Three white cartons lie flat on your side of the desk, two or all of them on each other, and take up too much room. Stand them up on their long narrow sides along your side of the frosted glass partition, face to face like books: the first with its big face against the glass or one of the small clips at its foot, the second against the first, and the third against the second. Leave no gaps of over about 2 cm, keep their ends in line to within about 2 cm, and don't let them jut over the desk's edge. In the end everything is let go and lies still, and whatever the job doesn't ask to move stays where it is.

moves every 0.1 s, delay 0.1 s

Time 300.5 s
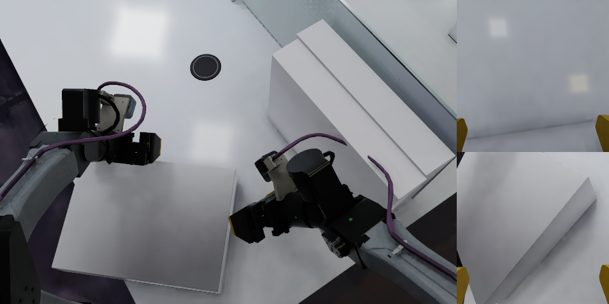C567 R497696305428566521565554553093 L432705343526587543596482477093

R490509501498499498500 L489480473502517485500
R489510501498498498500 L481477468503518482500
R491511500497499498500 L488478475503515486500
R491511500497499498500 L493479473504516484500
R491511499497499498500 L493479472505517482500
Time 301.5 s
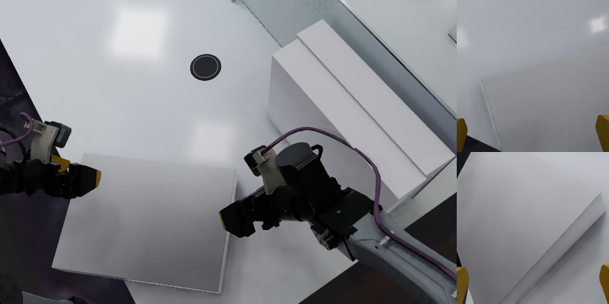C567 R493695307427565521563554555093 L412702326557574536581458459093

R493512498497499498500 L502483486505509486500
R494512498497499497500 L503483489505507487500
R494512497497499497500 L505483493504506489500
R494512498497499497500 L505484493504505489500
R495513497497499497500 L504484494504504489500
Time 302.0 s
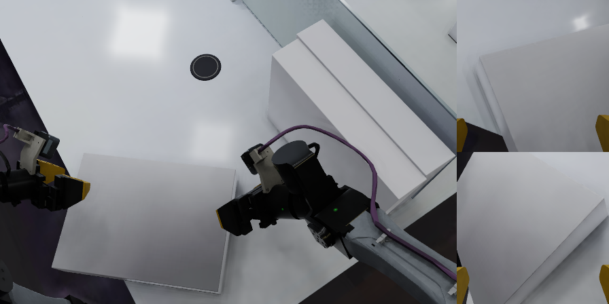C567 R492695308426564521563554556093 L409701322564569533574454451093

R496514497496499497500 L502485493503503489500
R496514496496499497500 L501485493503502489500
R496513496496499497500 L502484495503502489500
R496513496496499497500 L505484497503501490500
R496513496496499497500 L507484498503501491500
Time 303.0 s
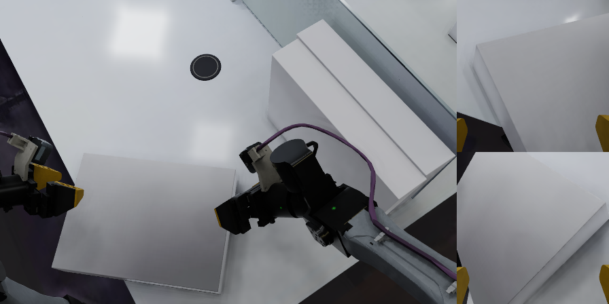C567 R491695308426564521563554556093 L407702320568566532571452448093

R497514495496499497500 L507485500502499491500
R498512495497500497500 L506485500502499492500
R499508497498500498500 L506485500502499492500
R500503499 L506485500502499492500
R501502501 L506485500502499492500
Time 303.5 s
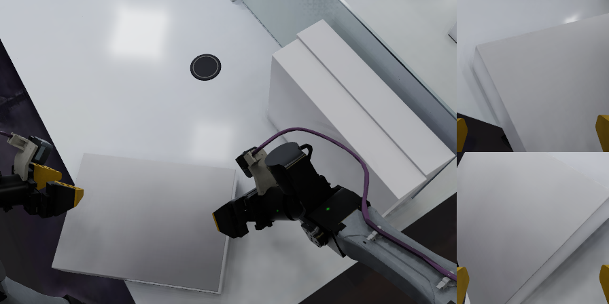C567 R490698307427566518563554555093 L407701320568566532571452448093

R501502501 L506485500502499492500
R501502501 L506487500501499492500
R501502501 L506490500501499494500
R501502501 L505494499500500496500
R501502501 L503496499499500497500
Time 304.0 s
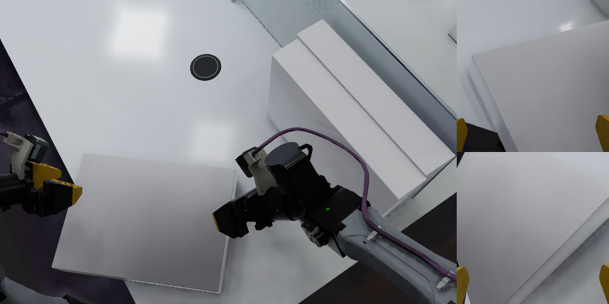C567 R490698307427566518563554555093 L408699320571562534569450448093

R501502501 L503497499
L503497499
L502498499
L502498499
L503498499
L502498499
L502498499
L502498499
R499506501 L503504499498500498500
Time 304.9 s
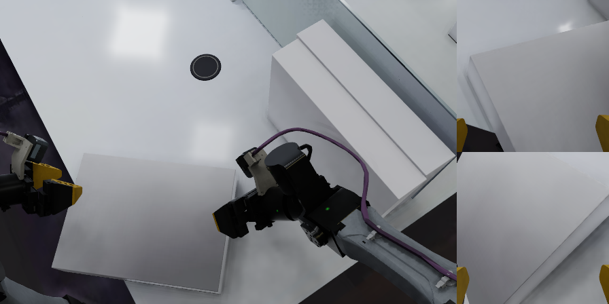C567 R490698307428567518564554555093 L408698320571562534569449448093

R498512501 L503509499496500498500
R494526501 L504522499492499499500
R491536501 L505533499489499500500
R492533500 L504532499490499502500
R492534499 L506536497488500503500
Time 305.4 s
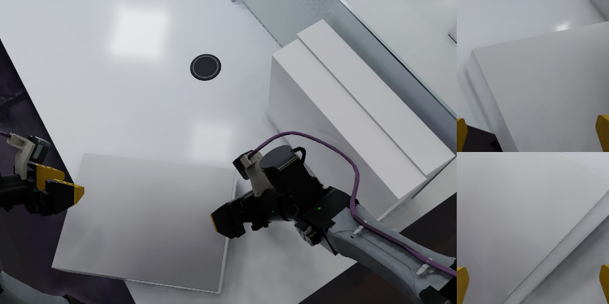C567 R489708307429569516565554554093 L409704321573562531568444452093

R490531501502499502500 L507538496488500504500
R486522502503499503500 L511533495489500504500
R484516501502500502500 L515526494492500504500
R482505500503500502500 L517516494494500504500
R479504500502499502500 L518511494496499503500
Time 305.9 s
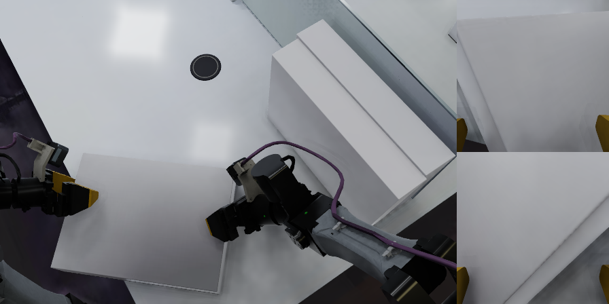C567 R483714308427567517563554556093 L414712320573564525568440457093

R476495499504497505500 L518504492495500500500
R475486499506495508500 L523499487493500496500
R474479498507493511500 L527495484491501492500
R469471497509491514500 L531493481490502489500
R475465497510493514500 L538487483492504489500
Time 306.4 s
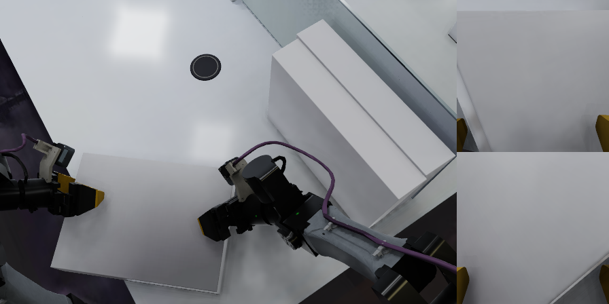C567 R481714309427566518563554556093 L414713320571565526569441459093

R481458496511494515500 L544482485493505489500
R494444495513496515500 L557470488495507489500
R506431493514498516500 L568458490497509487500
R500432495515497516500 L561461486496507485500
R501423497516497517500 L561459486496507483500
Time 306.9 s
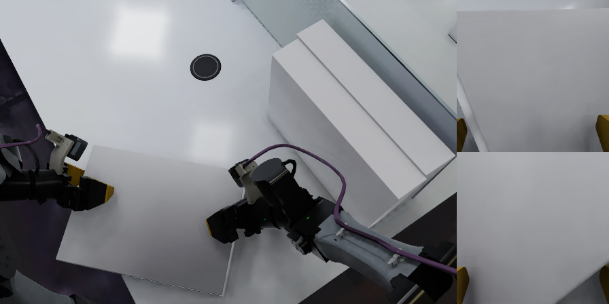C567 R489711307430568521567553551093 L423707323570568523568448449094

R504417497517498518500 L562457487495507482500
R499425496516497518500 L557461486495506482500
R503421497517498518500 L561453489497508482500
R505420497517499518500 L564447491498509482500
R499428496516497517500 L558454489497508483500
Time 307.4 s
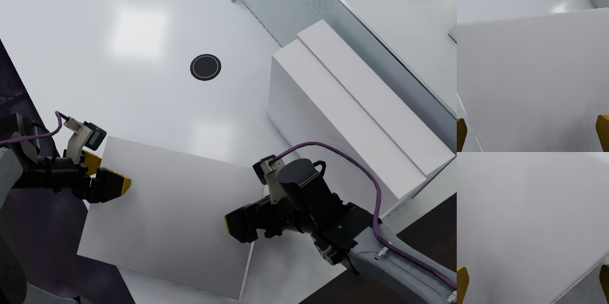C567 R499700305432567529571552547093 L434699326572567520564448443094

R502423496517498518500 L560451488498510482500
R503422496518499518500 L561449488498511481500
R497431495517497517500 L555456486497510482500
R499427496518498517500 L557452487499512482500
R500427496519499517500 L559450486499513482500
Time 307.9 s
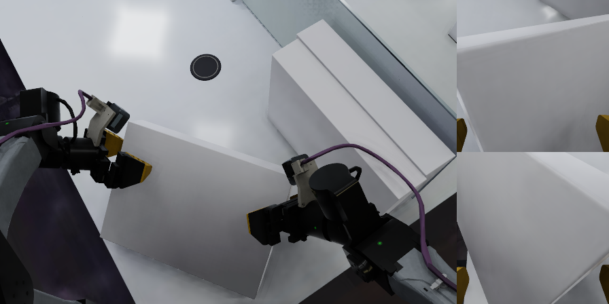C567 R508688303435566538575550542094 L446690329575564517557450435094

R504425495519501516500 L564446488501516482500
R497432498518499516500 L555454484500513482500
R497434499518500516500 L553456482498514481500
R496437499517500516500 L554458482498515481500
R499432498518503516500 L559453485500518481500
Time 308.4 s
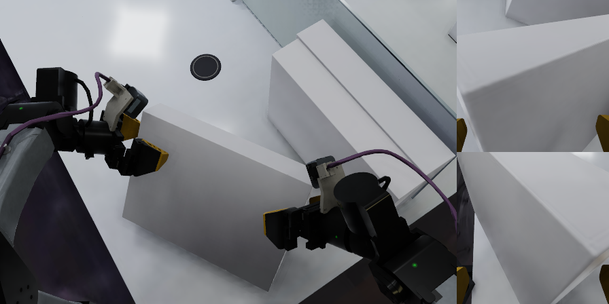C567 R516678299439564547579549535094 L458679333578561514548455425094

R499431499519504516500 L560454486501519480500
R497433500519505515500 L558458485500519480500
R493438500519506515500 L554463483499519480500
R490439500519506515500 L551464484500520480500
R488438502519506515500 L548463483501520480500
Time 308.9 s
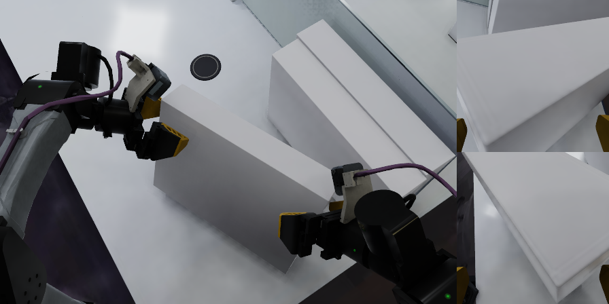C567 R521671295445562556583548528094 L468672338582556508537458417094

R489437504519507516500 L547462482503521480500
R489433506518507516500 L544457480502520481500
R489427507518506516500 L542453478501519482500
R487428510518503516500 L536459475499516483500
R487429511519502517500 L533464473497514484500
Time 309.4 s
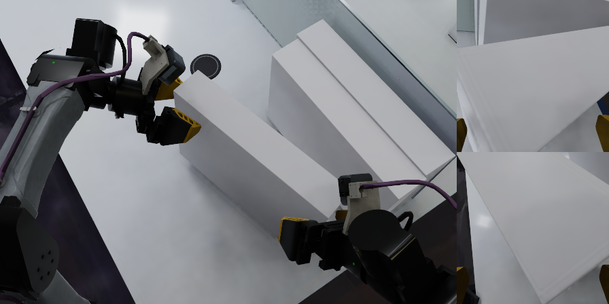C567 R523666293453563562587546519094 L475664341586551503524463410094

R486434510518501517500 L531469471495513485500
R484437509518499517500 L530471472494512486500
R483438510518498517500 L529473473495512486500
R482440510519497517500 L528475473496511486500
R482442511519497517500 L527476473496511487500
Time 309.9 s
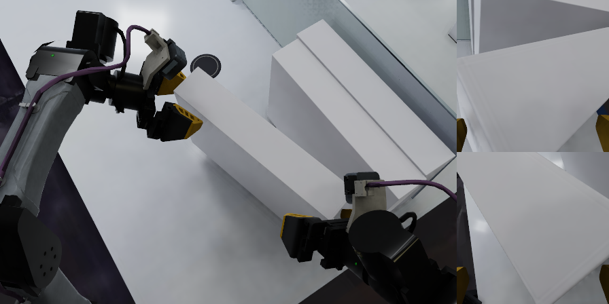C567 R524665293455563563588545517094 L475663341587550501523462411094

R482442511519497517500 L527476474496511487500
R482442511519496518500 L527476474496511487500
R481442511519496518500 L527476474496511487500
R481442511519496518500 L527476474496511487500
R481442511519496518500 L527477474496511487500
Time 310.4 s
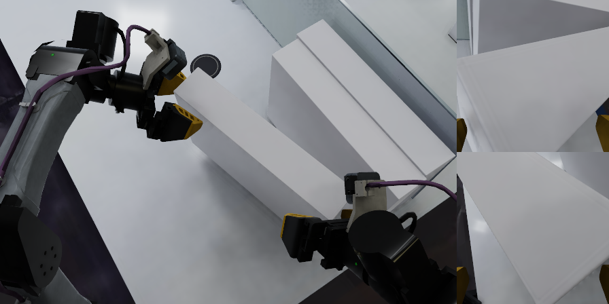C567 R524665293456563563588545516094 L475663341586550500523461411094

R482442509519499517500 L532477476497513486500
R483443507519502517500 L538477478498515485500
R487445504519510517500 L551477482501520483500
R490447503518516517500 L560477484502525481500
R497450505517519516500 L568477483502527479500
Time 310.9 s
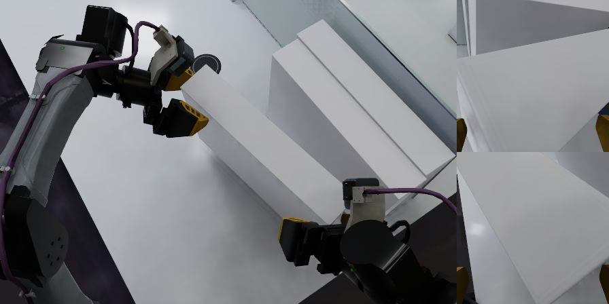C567 R523665290461563567589543512094 L481663344587549495515465408094

R505453510516521515500 L570477480501527479500
R505453515516517515500 L556476473498522481500
R509454521518513514500 L551475472496518482500
R511454525519508513500 L548475472494516483500
R512455528520505513500 L549475474493515484500
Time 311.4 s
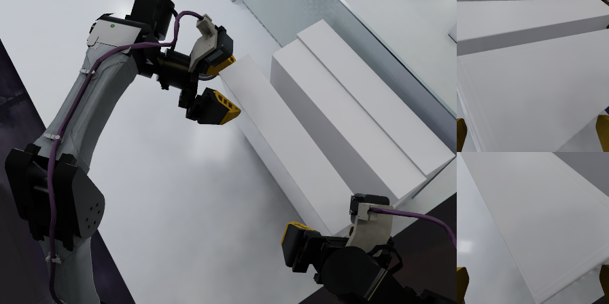C567 R528665289474563573591541498094 L496665349589542484496471404094

R512459528520503511500 L549477475493514485500
R505467525519500509500 L544482473491513487500
R498472523518497508500 L540484473491512489500
R491476520516495509500 L536488473491511490500
R487478517515495510500 L531492471491510491500
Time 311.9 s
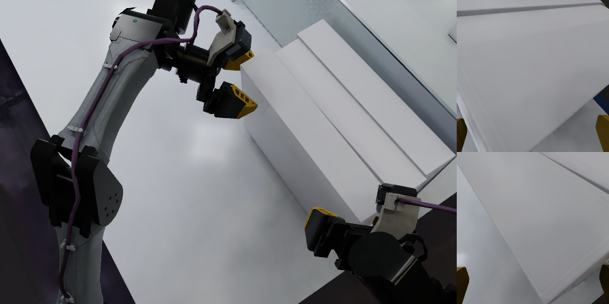C567 R536667293480563575593536493094 L502668352589541480493469405094

R484475515515495512500 L528491470491510491500
R483474515515495512500 L527493470492510491500
R483473515515496513500 L527495471491509492500
R483473515515496512500 L527497471491509492500
R483474515515496512500 L527498471491509493500
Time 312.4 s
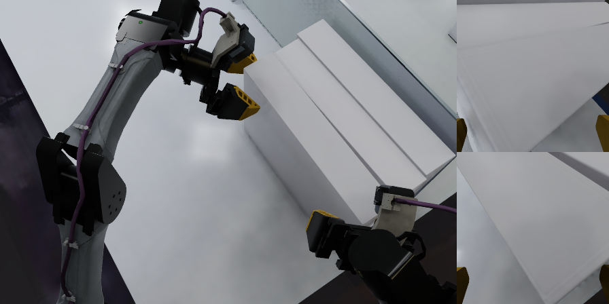C567 R536670293480564574593536494094 L502671352589541479493467406094

R484475515515496512500 L526497471491509493500
R484478514514496512500 L526499470491509493500
R484481514513497511500 L526502470490509494500
R485481514512497511500 L526500470490509494500
R485481513512497510500 L526497469490509494500
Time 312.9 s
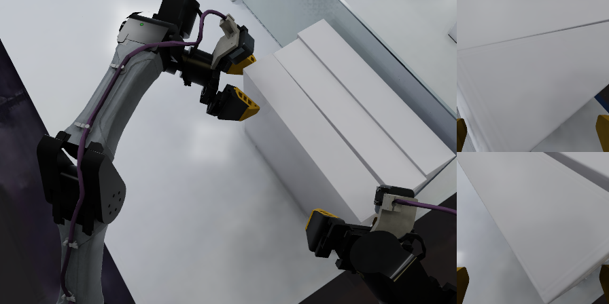C567 R536670293479563575593537495094 L502672352589541480494467406094

R485481513512497510500 L526497469490509494500
R485481513511497510500 L527497469490509494500
R485481513511497510500 L526497469490509494500
R485481513511497510500 L526497469490509494500
R485481513511497510500 L526497469490509494500
R485481513511497510500 L527497469490509494500
R485481513511497510500 L527497469490509494500
R489486510509497508500 L523499475493507495500
R493491508507498506500 L519500482496505496500
R501495500505499504500 L512501494500502497500
R508500491503499501500 L505501505503499498500
R512498483503499502500 L500498512504498499500
R517497476503499502500 L496496519505498498500
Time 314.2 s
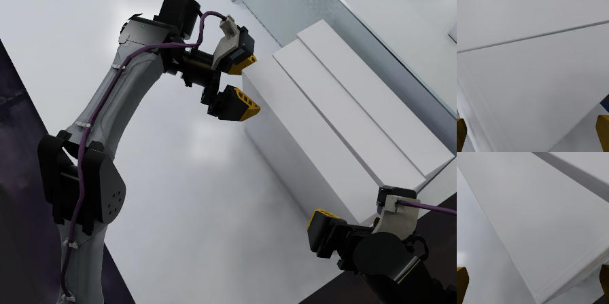C567 R538668291477560577592540496094 L503672353590540480493468405094

R514497476 L491494517504496498500
R511499480 L485495512503494499500
R509496479499502497500 L473495504501490500500
R508488477499503498500 L465486499502486500500
R508478477501504499500 L466471500507485499500
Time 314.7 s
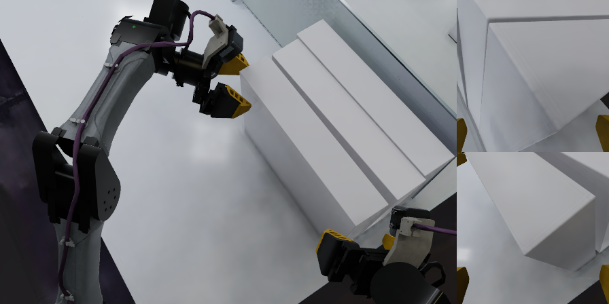C567 R538666283474561575592538500094 L495676354590540484501461408094

R511475480502505501500 L470463504512485498500
R514480483502506500500 L476469506512486499500
R516486486501506499500 L480480506509487500500
R515488488502506499500 L483487508507488501500
R514489491502506499500 L485488508507489502500
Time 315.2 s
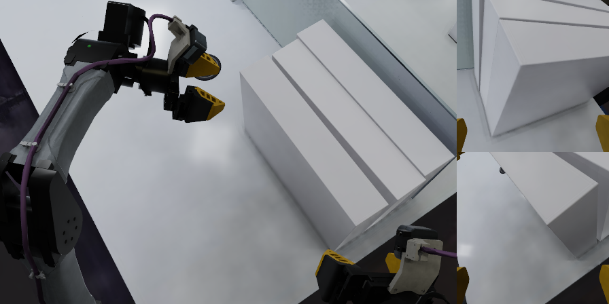C567 R537658276473561575592539501094 L484668352592538500514465408094

R513491493502506499500 L487487507507491502500
R513493496502505500500 L491486506508493501500
R512494497502505500500 L492486506508493501500
R511494497502504500500 L491488505507493501500
R509492496502504500500 L490488504507492502500
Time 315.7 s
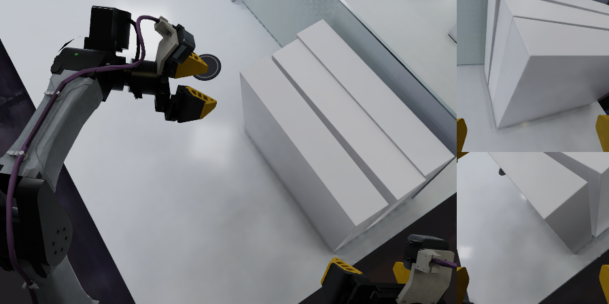C567 R538655273474561575592540499094 L480667352592539506521464409094

R509491496502504500500 L489487505508492502500
R509494497502504499500 L492487505508493502500
R510497500502504499500 L495487506508495501500
R510498501502503499500 L497489506507496501500
R509498502502503499500 L497491505507496501500
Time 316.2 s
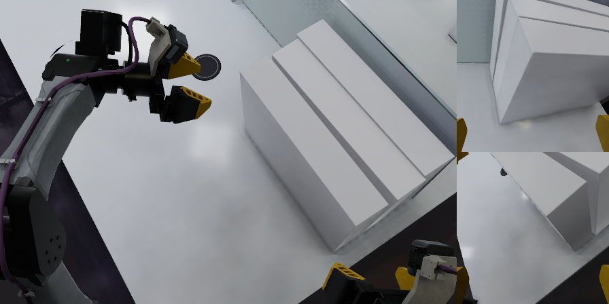C567 R538654271474561575592540499094 L478666352592539509524465409094

R509498502502503499500 L497491505507496501500
R509498502502503499500 L497491505507497501500
R509497502502503500500 L498489505507497501500
R508497502503503500500 L498489505507497501500
R508497502503503500500 L498489505507497501500
R508497502503503500500 L498489505507497501500
R508497502502503500500 L498489505507497501500
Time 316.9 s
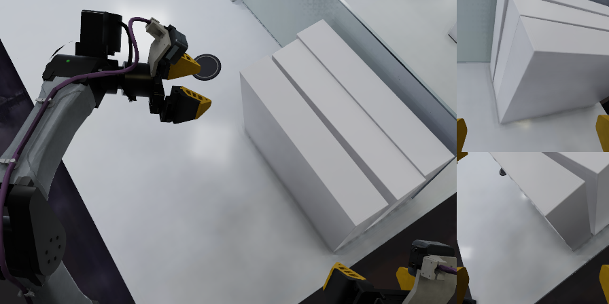C567 R538654271475561575592540499094 L478666353592539510525466409094

R508497502502503500500 L498490504507497501500
R508498502502503500500 L498493503506498501500
R508498502502503500500 L499497502503498501500
R508498502502503500500 L499501503
R508498502502503500500 L499503502
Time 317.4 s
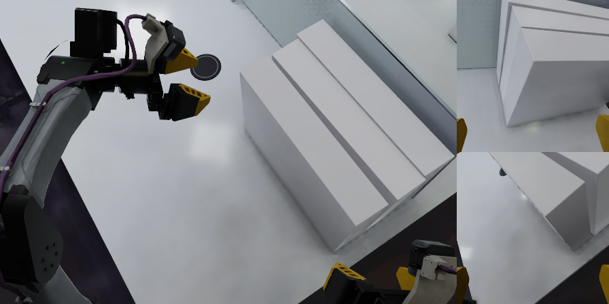C567 R538654271475561575592540499094 L478663353591539514526470408094

R508498502502503500500 L500502501
R507498501502502500500 L500502501
R506499501
R504500500
R504500500
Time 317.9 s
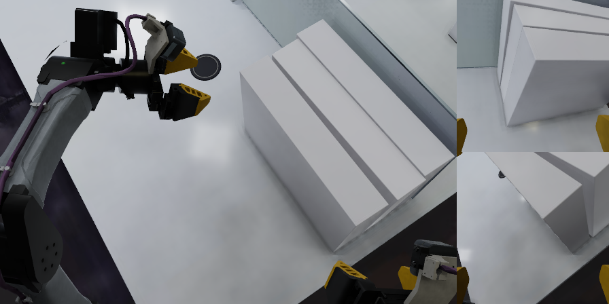C567 R539653272476560576592540498094 L478664353591539514527470408094

R503500500
R503500500
R503500500
R503500500
R503500500
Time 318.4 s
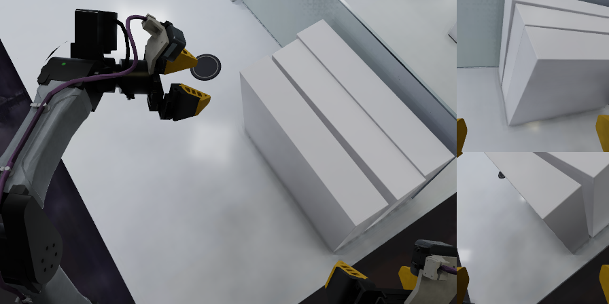C567 R539653272476560576592539498094 L478664354591539515528471408094

R503500500
R503500500
R503501500
R502501500
R502501500
R502501500
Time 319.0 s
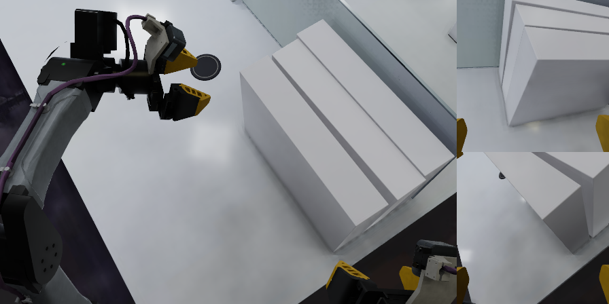C567 R539653272476560577592540498094 L478664354591539515528471408094

R502501500
R502502500
R502502500
R502502500
R501502500
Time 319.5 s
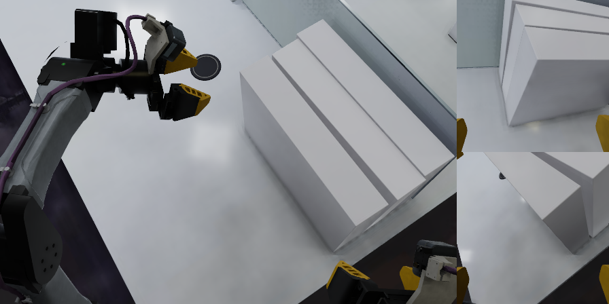C567 R539653272476559577592540498094 L478664354591539515528471408094

R501502500
R501502500
R501502500
R501502500
R501502500
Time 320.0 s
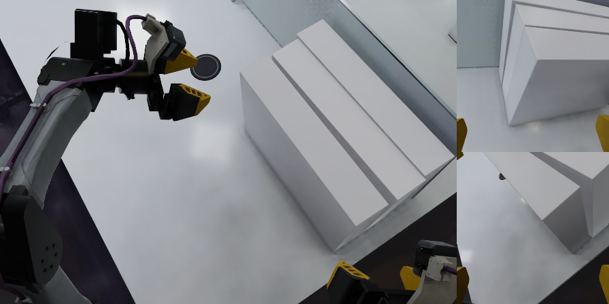C567 R539653272476559577592540498094 L478664354591539515528471408094

done
